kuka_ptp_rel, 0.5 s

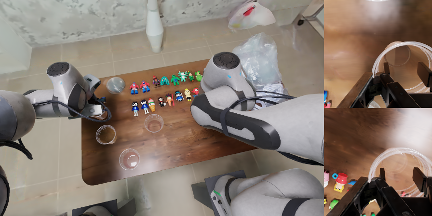R joints 10 -19 -1 -159 -3 140 -11, 369 -250 157, 0 -3 -100, -39 92 -3, 49. L joints 3 12 -10 -137 4 149 -9, 501 244 81, 0 0 -100, 1 100 0, 49. Camera 119 -12 852, 39 -8 -92, -21 -98 0

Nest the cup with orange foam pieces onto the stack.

R: PTP_REL {A1 2.48, A2 1.97, A3 5.29, A4 4.29, A5 2.40, A6 -2.47, A7 11.51}
R: GRIP(50.4)
L: PTP_REL {A1 -0.09, A2 -7.06, A3 -0.22, A4 0.97, A5 -2.10, A6 -7.69, A7 8.56}
L: GRIP(50.0)
